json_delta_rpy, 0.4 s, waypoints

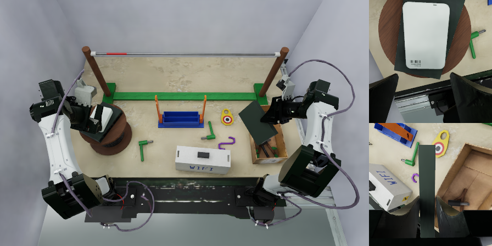R 270 -312 192, 45 60 -66, 44 -79 -43, 25. L 225 365 205, 47 -14 -87, -27 -96 1, 87. Camera -171 11 957, 48 -1 -88, 0 -100 1

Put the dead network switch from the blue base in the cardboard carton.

{"right": {"position": {"x": 27.3, "y": -65.8, "z": -23.7}, "rotation": {"roll": 9.2, "pitch": 11.4, "yaw": -21.6}, "grip": 0.00}, "left": {"rotation": {"roll": 0.0, "pitch": 0.1, "yaw": 0.0}}}
